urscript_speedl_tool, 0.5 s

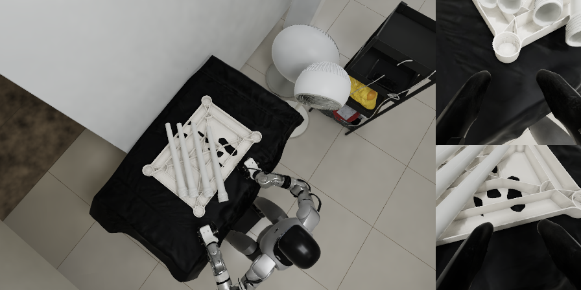R 131 1351 237, -50 62 61, 78 1 63, 55. L -63 1363 -74, -27 71 65, 92 -1 40, 55. Camera 1455, 0 97 24, 100 0 0

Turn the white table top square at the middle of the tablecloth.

speedl(in_tool([-0.001, -0.001, 0.001, 0.00, 0.00, 0.00]), a=5) # right
rq_move(51) # right
speedl(in_tool([-0.001, 0.000, 0.000, 0.00, 0.01, 0.00]), a=5) # left
rq_move(52) # left
